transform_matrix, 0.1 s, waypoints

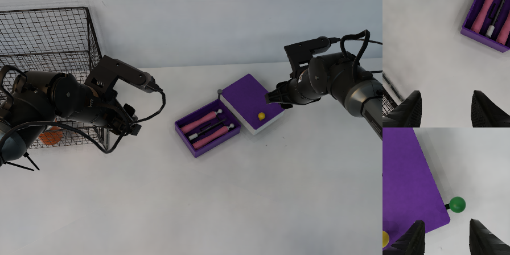R 453 -249 119, 40 3 -91, 19 -98 5, 34. L 379 103 191, 35 -29 -89, -60 -80 2, 36. Camera 10 -6 783, 49 -3 -87, -6 -100 0
right matrix: 0.896 0.189 0.402 0.453 0.192 -0.981 0.034 -0.249 0.401 0.047 -0.915 0.119; gripper: 0.034
left matrix: 0.715 -0.604 0.352 0.379 -0.529 -0.797 -0.292 0.103 0.457 0.023 -0.889 0.191; gripper: 0.036

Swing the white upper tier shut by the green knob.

right matrix: 0.899 0.091 0.429 0.455 0.083 -0.996 0.038 -0.261 0.430 0.002 -0.903 0.125
left matrix: 0.709 -0.616 0.344 0.379 -0.541 -0.787 -0.295 0.103 0.453 0.023 -0.891 0.190; gripper: 0.035
